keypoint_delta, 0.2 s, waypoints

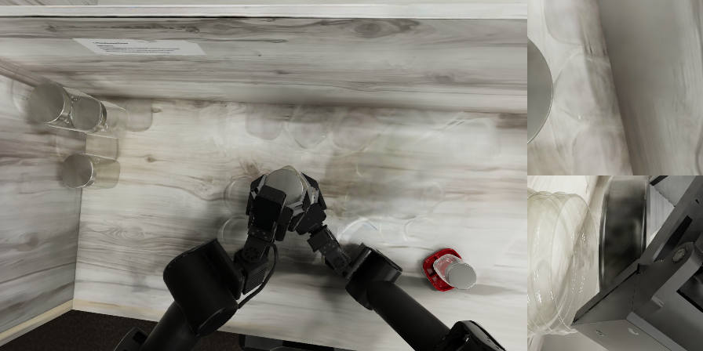R -61 787 -6, -58 7 81, 82 0 58, 87. L -56 702 -7, 24 70 67, 94 0 -33, 85. Camera 842, -14 99 2, 99 14 0

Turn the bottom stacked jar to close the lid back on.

R500500500533500524467500476 L500507500461499513539499486
